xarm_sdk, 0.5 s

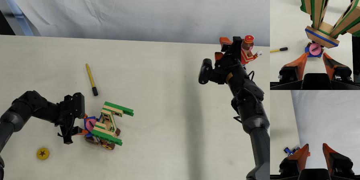R 494 -289 304, 94 11 -32, 33 -7 94, 47. L 291 148 121, 6 -55 -83, -99 -16 3, 52. Camera -17 -42 989, 46 2 -89, 4 -100 0
right.set_servo_cartesian([494.4, -289.0, 303.6, 108.9, -5.7, 94.7])
right.set_gripper_position(398)
left.set_servo_cartesian([290.8, 148.1, 120.8, 177.9, -33.4, -79.5])
left.set_gripper_position(443)

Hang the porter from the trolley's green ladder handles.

right.set_servo_cartesian([502.8, -374.3, 303.6, 109.1, -11.7, 78.8])
right.set_gripper_position(576)
left.set_servo_cartesian([303.5, 200.6, 147.6, 176.2, -30.3, -74.2])
left.set_gripper_position(447)
